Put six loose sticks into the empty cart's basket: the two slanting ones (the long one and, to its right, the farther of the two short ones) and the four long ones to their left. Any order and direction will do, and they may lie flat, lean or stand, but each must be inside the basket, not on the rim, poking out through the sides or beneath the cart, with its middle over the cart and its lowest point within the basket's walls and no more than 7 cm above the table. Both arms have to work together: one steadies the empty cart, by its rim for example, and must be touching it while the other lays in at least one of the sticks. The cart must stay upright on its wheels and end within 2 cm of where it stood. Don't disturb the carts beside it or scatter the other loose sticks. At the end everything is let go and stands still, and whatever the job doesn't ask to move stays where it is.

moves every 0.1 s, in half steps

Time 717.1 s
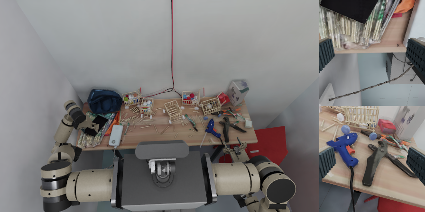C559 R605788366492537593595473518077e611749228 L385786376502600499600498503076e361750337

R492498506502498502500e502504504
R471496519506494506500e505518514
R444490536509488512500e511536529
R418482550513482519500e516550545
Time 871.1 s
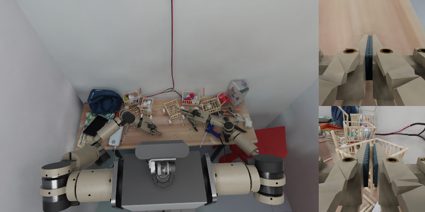C559 R530786416416524548548493587003e632769323 L496814384569572489484500401000e403757342

L500472494
L501460488
L500476492
L500496500
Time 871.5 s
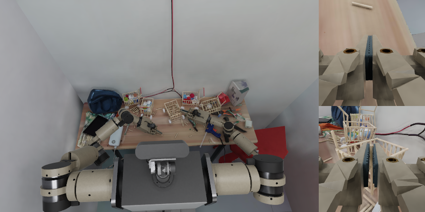C559 R530786416416524548548493587003e632769323 L496809383569571489484500401000e402757342

hold
hold
hold
L502504502502500510518
L502508502503498522518
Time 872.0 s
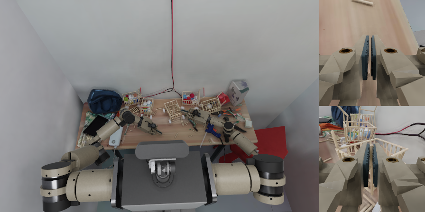C559 R530786416416524548548493587003e632769323 L496810383565575489484500401009e404756343

L504508502503498524515
L504508504503498524500
L504508504505496524500
L504508502505498522500
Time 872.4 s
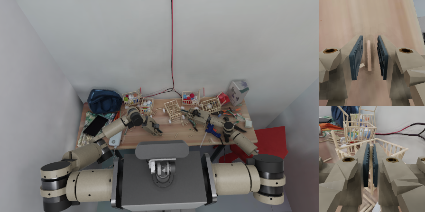C559 R530786416416524548548493587003e632769323 L497812384550586493486500401017e411750346

L502506502501500514500
L502504502501498512500
L500506502503498516500
L502506502501498516500
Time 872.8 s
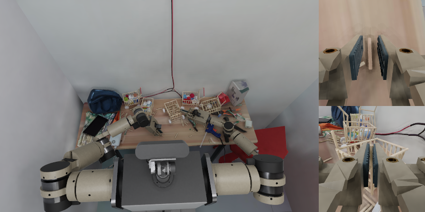C559 R530786416416524548548493587003e632769323 L497813384540592495488500401017e417746347

L502506500501498514500
L500504500503498512500e532490493
L500504500501498512500e532490493
L502506498500500510500
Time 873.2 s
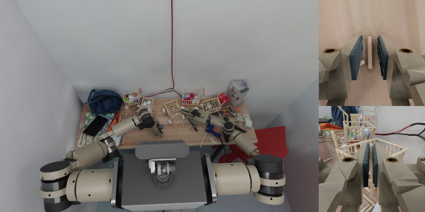C559 R530786416416524548548493587003e632769323 L497814384532595496489500401017e423743346

L502502502502500506500
L500502502502500504500
L500504500500500506500
L500504500500498506500
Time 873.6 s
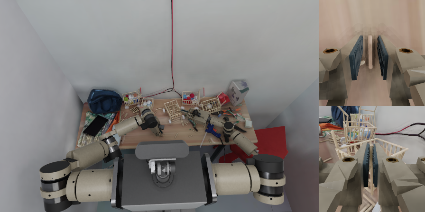C559 R530786416416524548548493587003e632769323 L497815384527596497489500401017e426741346

L500504500502498504500
L500504500502500504500
L500504500
L500504500
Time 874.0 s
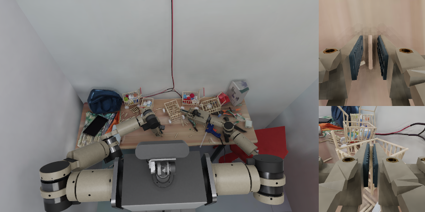C559 R530786416416524548548493587003e632769323 L497816384525597498489500401017e427740346

L500504500
L500504500500500500495
L500504500500500500495
hold
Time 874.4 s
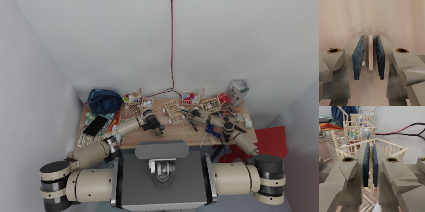C559 R530786416416524548548493587003e632769323 L497817385525597498490500401013e428740346

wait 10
L500502500
hold
hold
hold
hold
hold
hold
L500500500500500500495
L500500500500500500495
L500498500500500500495
